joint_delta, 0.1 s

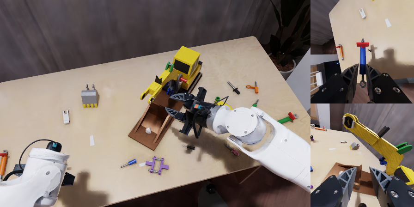R joints -83 -43 62 -115 15 25 17, 475 -85 163, 68 59 -44, 73 -58 37, 33. L joints 21 -11 1 -131 -122 51 74, 344 321 129, 35 31 -89, -29 -86 -41, 16. Camera 84 62 819, 52 -12 -84, -23 -97 0

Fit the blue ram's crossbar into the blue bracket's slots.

R492479466474463491470501 L426447539520438585539484
